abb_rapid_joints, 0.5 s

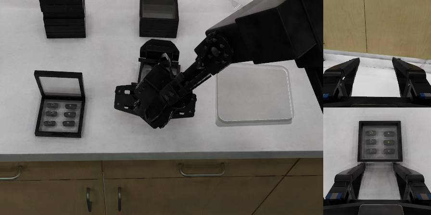R joints 31 49 19 76 -31 -35, 456 -146 16, 62 -21 -75, -29 -96 3, 58. L joints 5 -57 66 1 -16 0, 292 313 488, 99 7 10, 7 -100 -2, 65. Camera 1 0 701, 53 -19 -83, -21 -97 9
T_ROB_R: MoveAbsJ [31.4,49.4,18.9,75.7,-30.8,-35.4], vmax, fine, tool0;
T_ROB_R: g_MoveTo 57.6;
T_ROB_L: MoveAbsJ [4.7,-57.0,65.7,0.8,-15.8,0.3], vmax, fine, tool0;
T_ROB_L: g_MoveTo 65.2;

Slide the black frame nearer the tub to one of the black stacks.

T_ROB_R: MoveAbsJ [25.1,50.6,13.5,70.0,-25.4,-39.7], vmax, fine, tool0;
T_ROB_R: g_MoveTo 56.5;
